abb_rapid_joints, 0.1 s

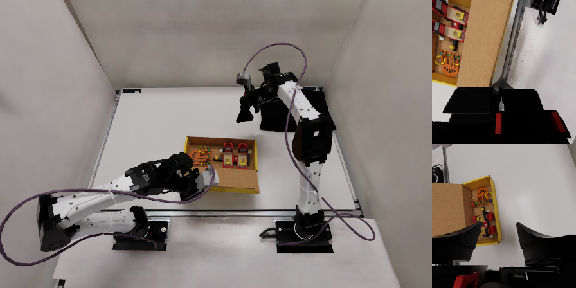R joints 13 124 118 -60 -53 -45, 436 -81 191, 6 83 -56, 95 -23 -23, 82. L joints -60 54 45 -40 12 13, 96 75 155, 15 -66 -74, -98 -21 -1, 0. Camera -209 2 946, 54 2 -84, 1 -100 -2
T_ROB_R: MoveAbsJ [12.9,124.3,117.9,-60.1,-52.9,-44.7], vmax, fine, tool0;
T_ROB_R: g_MoveTo 82.4;
T_ROB_L: MoveAbsJ [-60.2,54.1,44.6,-39.9,11.5,12.7], vmax, fine, tool0;
T_ROB_L: g_MoveTo 0.0;

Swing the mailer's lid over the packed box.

T_ROB_R: g_MoveTo 82.8;
T_ROB_L: MoveAbsJ [-56.8,56.3,47.7,-42.4,14.9,17.2], vmax, fine, tool0;
